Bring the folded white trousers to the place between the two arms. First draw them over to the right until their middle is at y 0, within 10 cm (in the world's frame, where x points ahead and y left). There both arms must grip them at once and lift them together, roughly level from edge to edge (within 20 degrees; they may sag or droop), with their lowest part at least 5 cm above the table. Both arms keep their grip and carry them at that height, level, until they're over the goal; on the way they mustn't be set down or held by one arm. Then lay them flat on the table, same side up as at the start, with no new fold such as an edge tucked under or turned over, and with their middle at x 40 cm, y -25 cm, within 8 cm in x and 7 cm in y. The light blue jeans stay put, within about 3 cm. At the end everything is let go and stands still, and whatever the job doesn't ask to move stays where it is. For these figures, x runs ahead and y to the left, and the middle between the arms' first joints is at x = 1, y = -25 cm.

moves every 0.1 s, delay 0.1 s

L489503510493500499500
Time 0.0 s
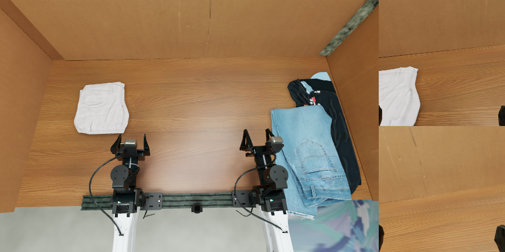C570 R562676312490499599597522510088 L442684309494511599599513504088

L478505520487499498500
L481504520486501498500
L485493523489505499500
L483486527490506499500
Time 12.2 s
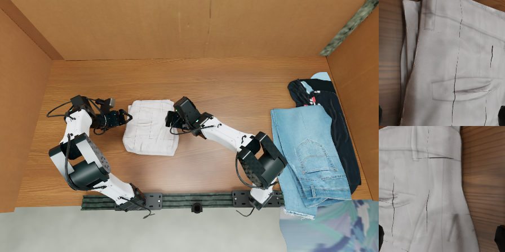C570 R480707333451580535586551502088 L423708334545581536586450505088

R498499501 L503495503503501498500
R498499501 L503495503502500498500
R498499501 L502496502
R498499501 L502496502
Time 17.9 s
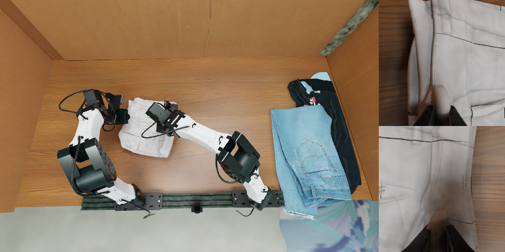C570 R471705326482593531598519500009 L426705336527590535596473494010

R505428518509504500491 L490430504504496507492
R507427519509504501491 L491427504505497507492
R508430518508504500491 L492427504505497507492
R509454518508504499491 L492449504505498507492
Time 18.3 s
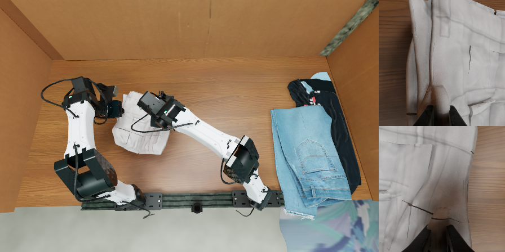C570 R470682326480593532598521500009 L425684336526590534597474495010

R509478518507504499492 L492471504505498506492
R512497514505504496492 L493489500502498505492
R513500513504504496492 L495492498501498505492
R512496513504504497492 L495492499501498505492
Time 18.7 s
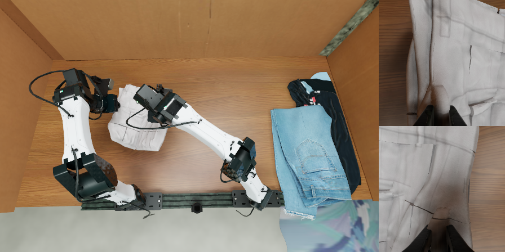C570 R469678327479591534598522500009 L425679338524590537597476495010

R512494513505504497492 L494492499501498505492
R512494513505504497492 L494492499501498505492
R512494513505504498492 L494492499501497505492
R512494513505504498492 L494493499501497505492
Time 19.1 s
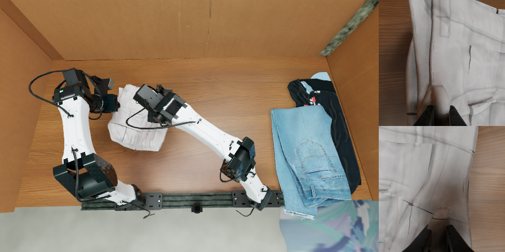C570 R469678327480592534598522500009 L425679338524590537597476495009

R512494513505504497492 L494493499501498505492
R512494513505504498492 L494493499501498505492
R512494513505504498492 L494493499502498505492
R512494513505504498492 L494493499501498505492
R512494513505504498492 L494493499501498505492
R512494513505504497492 L494493499501498505492
R512494513505504497492 L494493499501498505492
R512494513505504498492 L494493499501498505492
R511494513505504498492 L494493499501498505492
R511494512505504498492 L494493499501498505492
R512494512505504498492 L495493499502498504492
R511494512505504498492 L497494499502498503492
R511494512505504498492 L498494499
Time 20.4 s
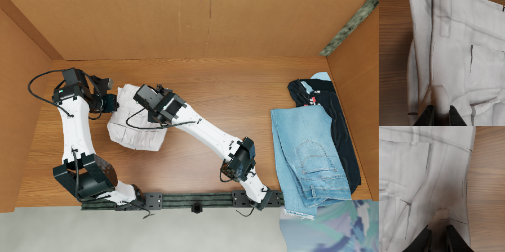C570 R469678327480592534598522500009 L424678338522590537598478496009

R511494512505504498492 L499495500
R511494512505504498492 L499496500
R511494512505504498492 L499497500
R511494512504503498492 L499497500
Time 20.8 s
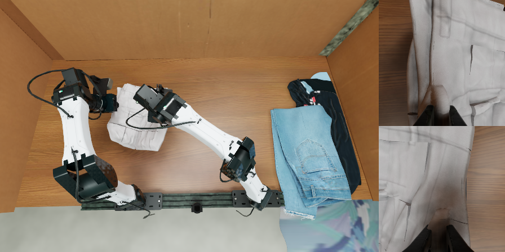C570 R469678327480592535598521501009 L424678337521590537598478497009

R510495511504503498492 L499496500
R509495510504503499492 L499497499
R509495509503504499492 L499497499
R509495509503504499492 L499497499
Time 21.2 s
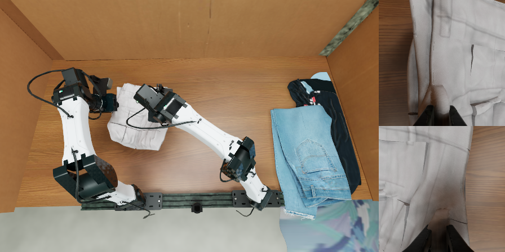C570 R469678328480591535598521501009 L424678338521590537598478497009

R509495509503504499492 L499497499
R509495508503504499492 L499497499
R509495508503504499492 L499497499
R509495508503504499492
R509495508503504499492
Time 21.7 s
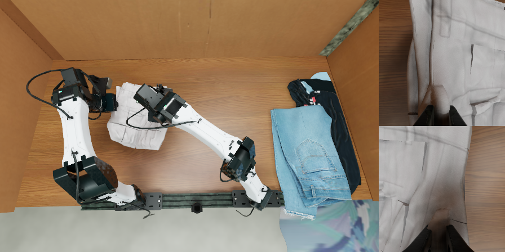C570 R470678328480591536598521501009 L424677338521590539598479497009

R509496508503504499492
R509496508503504499492
R523496511503503499492 L514502502
R538496514503503499492 L529501504
R543492513502502499492 L532503502499499499492
R545483512503501501492 L534506499497496498492
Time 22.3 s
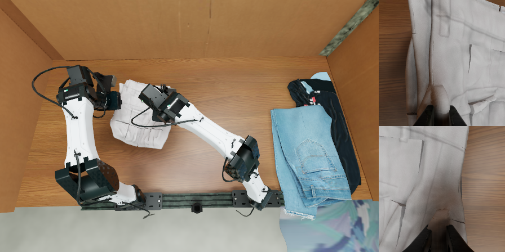C570 R477682331483592535598518500009 L431675341520589541598481493009

R545482511504500502492 L534510497495495498492
R541487509 L529510496495495499492
R543490510 L533510497495495498492
R543491511502500501492 L535510498495495499492
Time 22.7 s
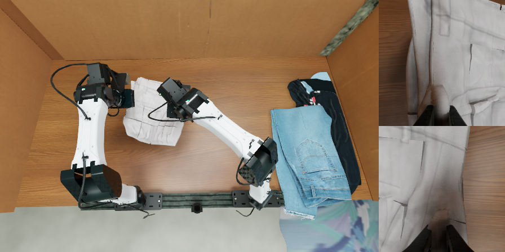C570 R488679333482591536598519501009 L442674342519589542598481495009

R540491510 L529511497495495499492
R541489510503499501492 L531511497495495499492
R542490510503499501492 L534512497495495499492
R539491509503499501492 L529512497495495499492
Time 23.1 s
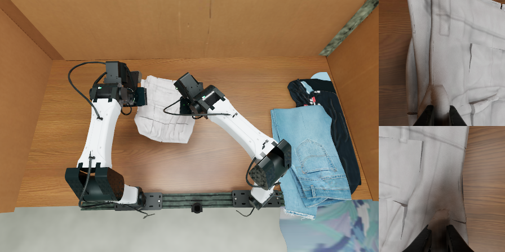C570 R501679336481592535598520502009 L454674344518589543598481497009

R540491509503499501492 L532512498495495499492
R541491509503499501492 L534513498494495499492
R538491509503500501492 L530513499494496499492
R540491510504500501492 L533514502494496499492
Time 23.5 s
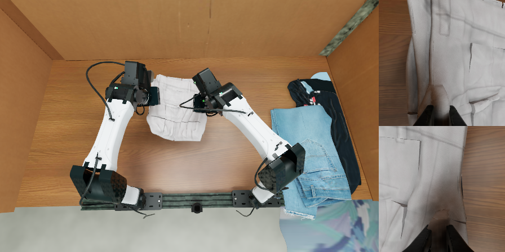C570 R512679338479592533598520504009 L466673344517588544598481499009

R543491511504500500492 L536514504494496500492
R539492510504500500492 L534514504494497500492
R525506507504500500492 L520529502494497499492
R513522503504501500492 L507544499494498499492
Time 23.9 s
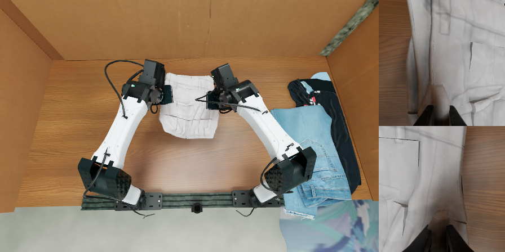C570 R522679341479592534598521506009 L475673346517588545598481501009

R507529500 L501553496493499500492
R506534496 L499558491491499501492
R505533498 L499557493493499501492
R505531497 L499554492493499501492
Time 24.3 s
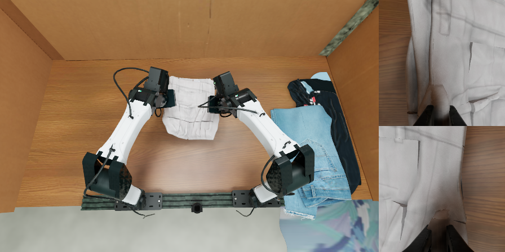C570 R523692342478590537598521506009 L476686347517587546598480501009

R506534496 L498556491492499501492
R505538497 L499559492492499501492
R505537497 L498559492492499501492
R510537496497501499492 L493556490491500502492
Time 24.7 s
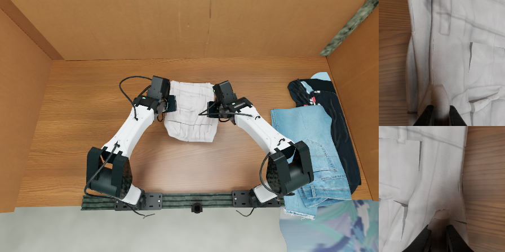C570 R523701342477589539597522507009 L476697348517587546598480501009

R514536496497501499492 L488551489492500502492
R517535497 L487549489493500501492
R516534497497501501492 L484552489493500502492
R513536497497501501492 L485555488492499502492
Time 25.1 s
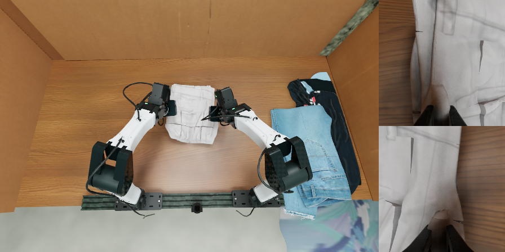C570 R527710342477589540597521509009 L475705348518586548598480499009

R513538496496502501492 L486557487491499502492
R511535495496503500492 L488554486490498501492
R510532494495504501492 L489551485490498501492
R508527493495505501492 L491546484490497500492
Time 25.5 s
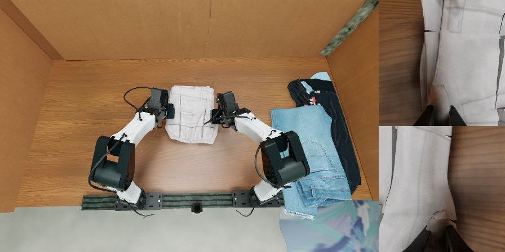C570 R528717343476588540597521512009 L473713349517586549598482497009

R508527492494506501492 L493545483490497500492
R507523491494506501492 L494540482489496499492
R506519491494507501492 L494537481488496499492
R508513492494506502530 L493531482489496499530
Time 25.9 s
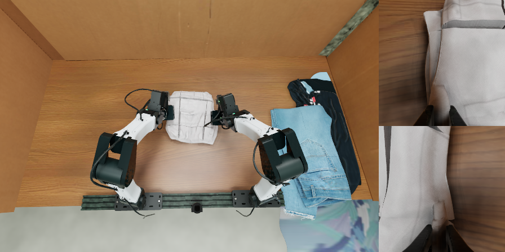C570 R529721343476588541597521513009 L472716349517585550598483496009

R510511492494506501530 L491529482489496499530
R509507491494505502520 L490524482489496499519
R500503487494500503500 L491519483490498499500
R501490488495498504500 L488506485491499499500
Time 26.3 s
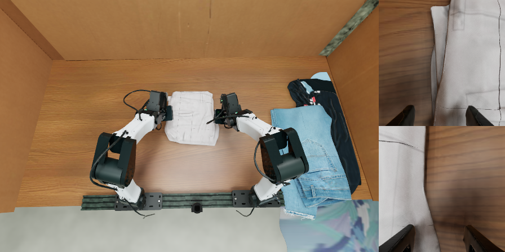C570 R534722344482589541598519503038 L470718347515587547599483500038

R504477490496497504500 L485492488493499498500
R509457496499496506522 L480471494497500498523
R509442503503494507522 L479454501501502497523
R510434506504493508538 L478445503502503496538
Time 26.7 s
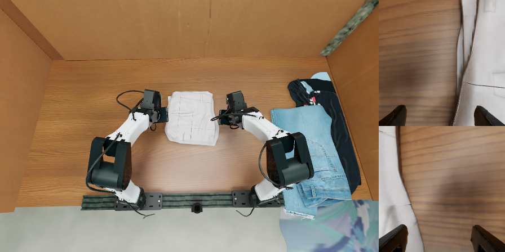C570 R543714341486592536599516497059 L461711343511591541599486505061

R509432504504492508529 L479444502501504496528
R498453502503491508513 L490465502501504496512
R488472501504491508500 L500485503501505496500
R481489497501491508500 L507502499498505496500
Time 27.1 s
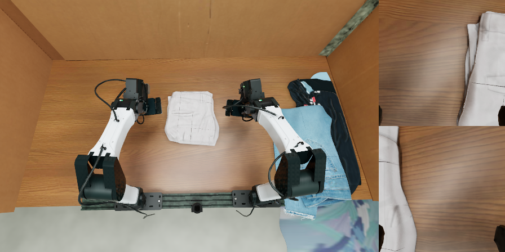C570 R550699343486591539599516498087 L454696345511589544599486505088

R481494495500492507500 L507507497497504496500
R482494495499493507500 L506506498497503496500
R482494495499493507500 L506506498497503496500
R482494496500493508500 L506506498497502496500
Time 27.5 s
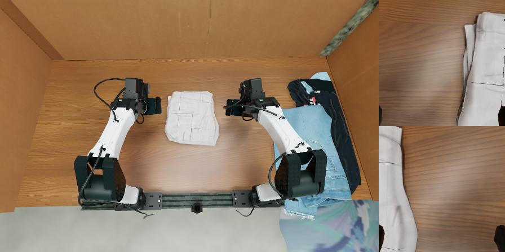C570 R550699343486591538599516499087 L454695345511589544599486503088

R482493497500493508500 L506506498497502496500
R481493497500493508500 L506506498497502496500
R482493497500493507500 L506506498497502496500
R482493497500493507500 L506506498497502496500
R482493497500493507500 L505506499497502497500
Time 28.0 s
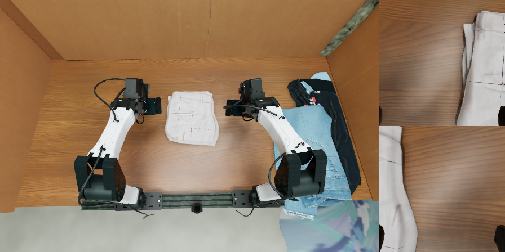C570 R550699343485591538599516499087 L455695344513589544599485503088

R482493497500493508500 L503506500498501498500
R482493497500493508500 L501506501
R483494497500494507500 L501506501
R485494497500495506500 L500506501
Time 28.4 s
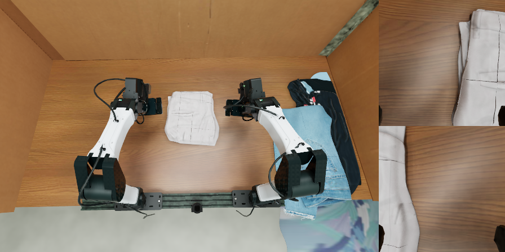C570 R549699343484591538598517501087 L456695344515589543598483502088

R485494497500495506500 L500506501
R485494498500495506500 L500506501
R485494498501495506500 L500506501
R485494498500495506500 L500506501
R485495497500495506500 L500506501
R485495497500495506500 L500504501
R485495497500495506500
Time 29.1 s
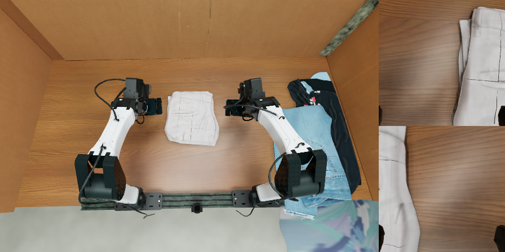C570 R549698343484591538598517501087 L456697344515590542598483502088

R485495497500495506500
R485495497500495506500
R486495497500495506500
R488495498500496505500
R491495498501497504500
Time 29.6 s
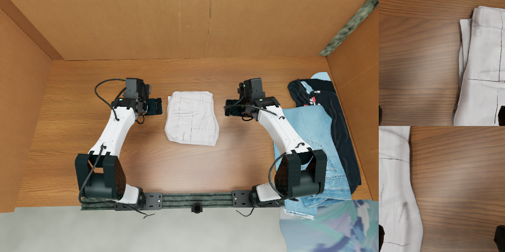C570 R548698343481591537598520502087 L456697344515590541598483502088

R492495499501497503500
R493496499501498503500
R494496499501498503500
R494496499501498502500
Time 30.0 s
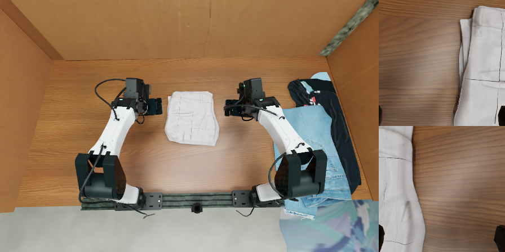C570 R547698343480591537598521502087 L456697344515590541598483502088

R494496499501498502500
R494496499501498502500
R495496499501498502500
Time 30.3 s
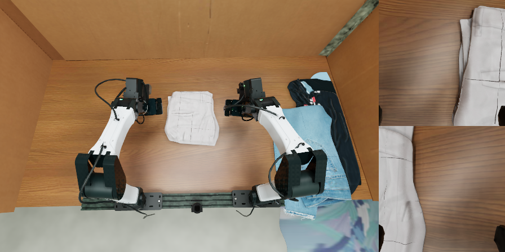C570 R547698343480591537598521502087 L456697344515590541598483502088

done
